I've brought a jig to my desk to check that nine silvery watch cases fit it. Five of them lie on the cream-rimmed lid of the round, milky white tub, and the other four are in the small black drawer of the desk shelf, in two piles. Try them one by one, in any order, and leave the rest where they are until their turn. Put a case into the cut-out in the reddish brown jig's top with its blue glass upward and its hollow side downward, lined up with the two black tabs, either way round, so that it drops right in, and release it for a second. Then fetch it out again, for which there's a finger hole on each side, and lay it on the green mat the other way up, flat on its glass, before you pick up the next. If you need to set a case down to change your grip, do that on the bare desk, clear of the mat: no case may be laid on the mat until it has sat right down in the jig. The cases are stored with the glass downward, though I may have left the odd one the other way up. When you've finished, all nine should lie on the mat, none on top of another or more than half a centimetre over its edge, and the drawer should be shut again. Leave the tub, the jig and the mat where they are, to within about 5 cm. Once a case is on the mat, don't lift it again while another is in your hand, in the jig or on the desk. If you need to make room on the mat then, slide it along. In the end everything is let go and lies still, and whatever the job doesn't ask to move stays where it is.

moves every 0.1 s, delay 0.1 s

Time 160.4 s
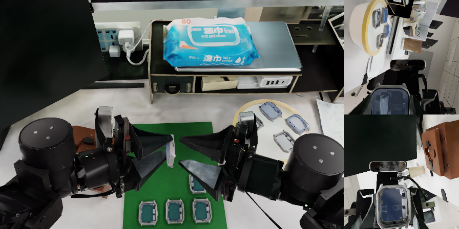C554 R504602314409510539501597477049 L500603316589520540512403523037

L507496500499498489490
L503496501500499493490
L501498501501500497490
hold
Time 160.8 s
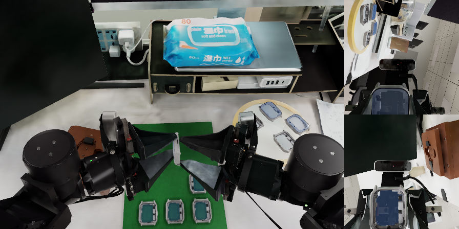C554 R504602314409510539501597477049 L502602316590511542500403525037

hold
hold
hold
hold
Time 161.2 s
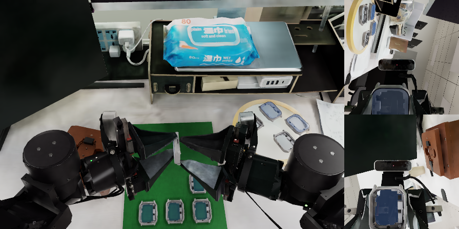C554 R504602314409510539501597477049 L502602316590510542499403524037

hold
hold
L503500499
L506500499
L506500499
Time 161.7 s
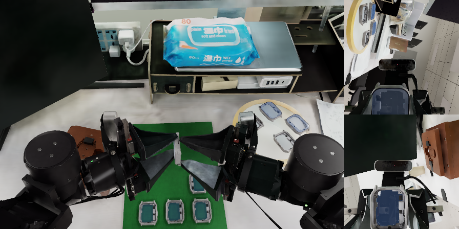C554 R504602314409510539501597477049 L502603316590510542500403524037

L503498501
L501497502
R500500500500500500480 L500497502
R500500500500500500480 L500498502
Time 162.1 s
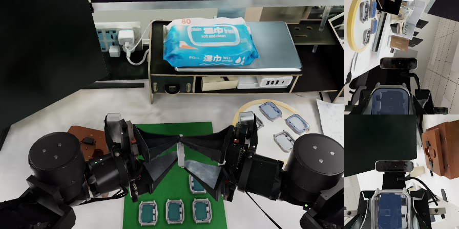C554 R504602314409510539501597476044 L504603316591510541500403524037

R500499501500500500489 L500499502
R500498501501500500492
R500498500501500500492
R499499500501500500493
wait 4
L499500501500499500514
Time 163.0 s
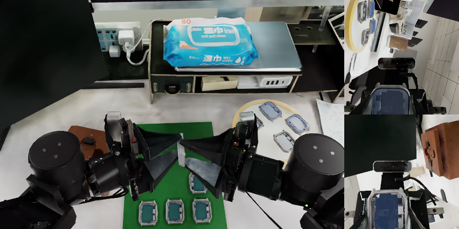C554 R504602314409510539501597476037 L504602316591510541500403524037

L497500502500499500513
R507502501500500497490 L492500501500500500508
R514505500499499494490 L488500498
R511517501500498488490 L485500496
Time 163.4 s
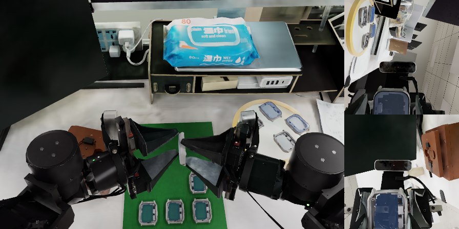C554 R505602315409511540503598478037 L502602317589510544499403524048

R503529502500497482490 L485500495
R497536502500497478490 L485500496
R494539502500498477490 L486500496
R493539502500498477490 L486500496
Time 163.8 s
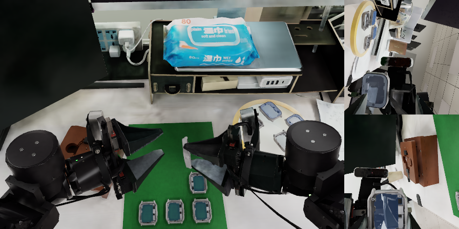C554 R506611316412529538524595481037 L495602317589510544499403524048

R493538502501498477490 L486500495
R494536502501498477490 L486501495
R495536501501498478490 L486501495
R497533501500498478490 L486500496
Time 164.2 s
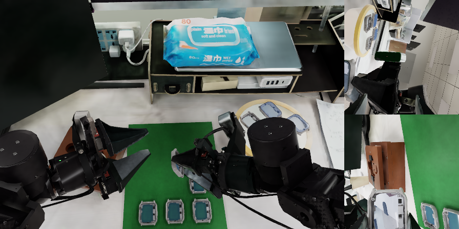C554 R502623317422551537549586486037 L490602317589510544499403524048

R498530500500498477490 L486500496
R499525499501498477490 L486500495
R501524498501498477490 L487501495
R503522498500499477490 L489500495
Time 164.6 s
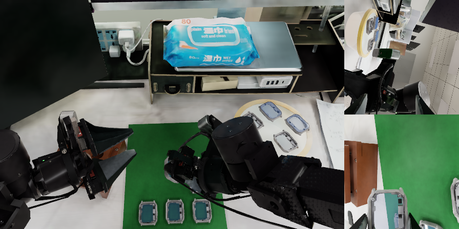C554 R500632318437568536571570492037 L484602317589510544498403524048

R504520498500499477490 L490501495
R505518498500499476490 L491501495
R506516497500499476490 L491501496
R507515497500499476490 L492500496
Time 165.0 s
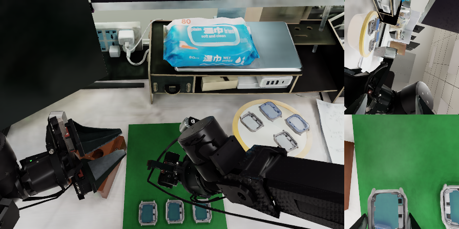C554 R499638319456582538587548496037 L479602317589509544498403524048

R508514496500499476490 L493500496
R509513496500499476490 L493500495
R509512496501499476490 L493500495
R510512497501499476490 L493500495
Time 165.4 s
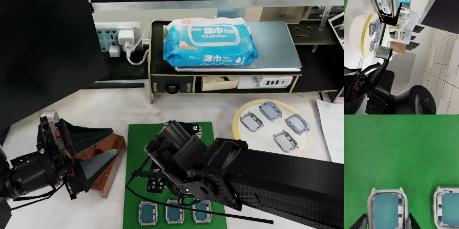C554 R499641319479589540597523501037 L476602317589509544498403524048

R510511497501499477490 L494501495
R511508497500500484490 L497501495
R510507497499501491490 L496501495
R508507498499501496490 L494500496
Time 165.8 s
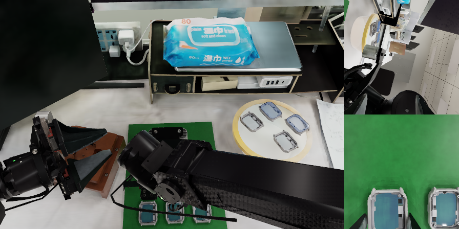C554 R500644318496591542600503504037 L474602317589509544498403524048

R507506498499501497490 L496500496
R507507498 L500500495
R506509498 L501500495
R506508498 L501500496
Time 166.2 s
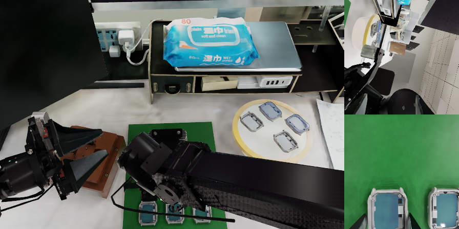C554 R500646318497591542600502504037 L472602317589510544498403524048

R506505498 L501500496
R507502498 L501500496
R507502498 L501500497
R507503498 L500500498
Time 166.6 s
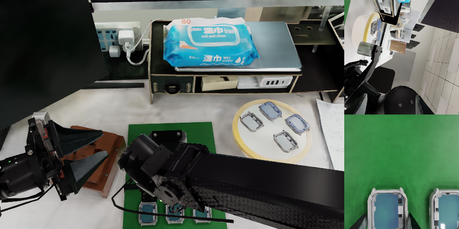C554 R500647318497591542600501504037 L472602316590509543499403524048

R506502498
R504501498
R502500499
R501500500500501500514
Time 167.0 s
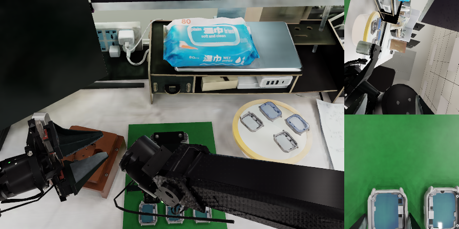C554 R502647318499591541600499504037 L472602316590509542499403524048

R500500500500500500510
R500500500500500500505
hold
hold
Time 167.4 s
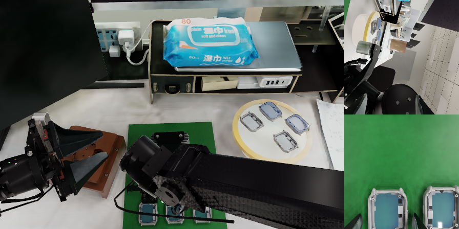C554 R502648318499591541600499503046 L472602316590509542499403524048

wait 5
R503488501500498500500
R507476502500497500500
R524467506500494501500
R538466509500491501500
R542475509500490500500
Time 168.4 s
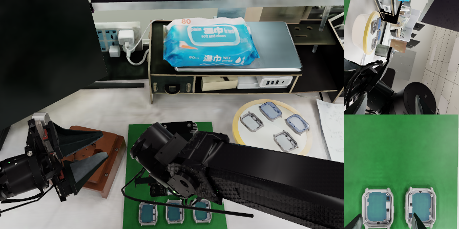C554 R508639320498591541600499507046 L472602316590509542499403524048

R535484506500490500500
R530487505499490501500
R518490505500493502500
R520490506500493501500
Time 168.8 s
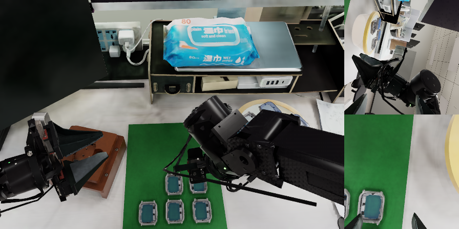C554 R523632324495591541599499515046 L472602316590509542499403524048

R524491505500492501500
R531488508500492501500
R520492506500493501500
R520494504500492502500
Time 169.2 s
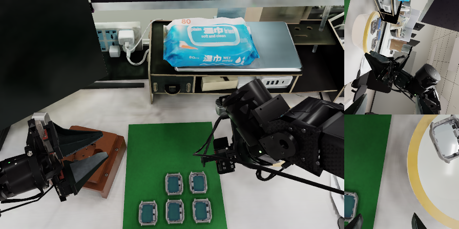C554 R534629327492591540598499521046 L472602316590509542499403524048

R525494504499491502500
R532490509500492502500
R520493506500493501500
R520496504500492501500
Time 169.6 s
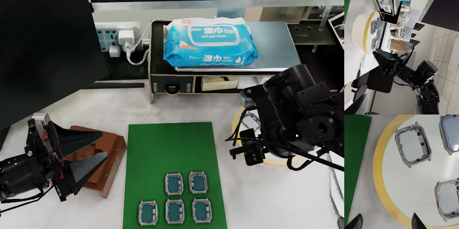C554 R545626330489591539596500528046 L472602316590509542499403524048

R522497505500492501500
R525496507500493501500
R518496505500493501500
R510496504501494502500
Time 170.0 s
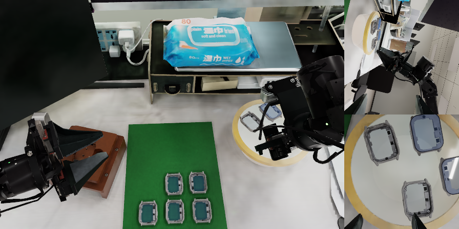C554 R555626332487592537594500534046 L472602316590509542499403524048

R506499504501494502500
R505501505501494502500
R504502505501495502500
R503503504501495502500
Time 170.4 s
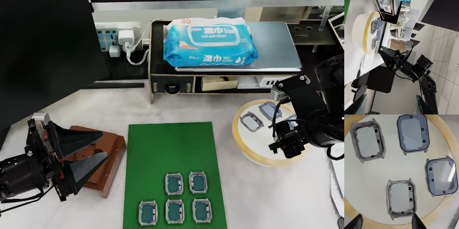C554 R559626333485592537592500538046 L472602316590509542499403524048

R502503504500496502500
R502503504500496502500
R501503504501496503500
R500501505501496503500
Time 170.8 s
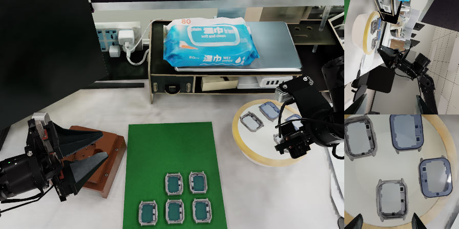C554 R562627334484592536591500541046 L472602316590509542499403524048

R498501504501497502500
R496500502501498502500
R495498502
R495498502
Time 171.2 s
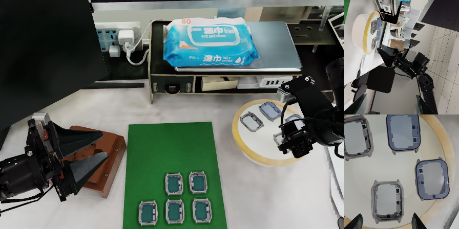C554 R563628335483592536591501542046 L472602316590509542499403524048

R496499502
R495498502
R496499501
R498499501
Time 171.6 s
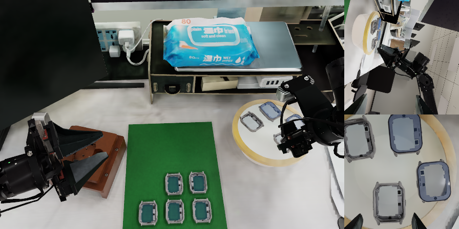C554 R562628335481591536590502543046 L472602316590509542499403524048

hold
hold
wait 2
R501505500500499500500
R501508500
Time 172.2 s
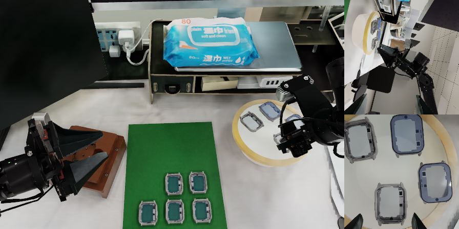C554 R562628335481591536590502543046 L472602316590509542499403524048

R502511499499498500500
R502508499
R501507500
R500508499
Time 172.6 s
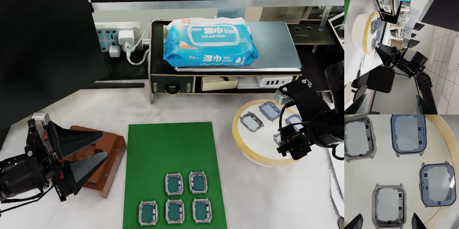C554 R562630335480591536589502545046 L472602316590509542499403524048

R501508499
R501507499
R501508499
R501506499
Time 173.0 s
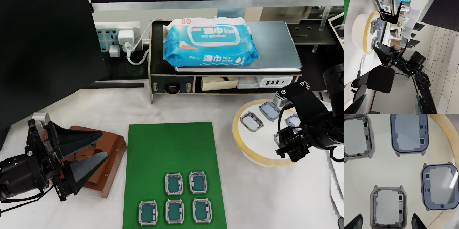C554 R562632335480591536589502545046 L472602316590509542499403524048

R501504499
R501502499
R501502499
R501502499
R501502499
R500502499
hold
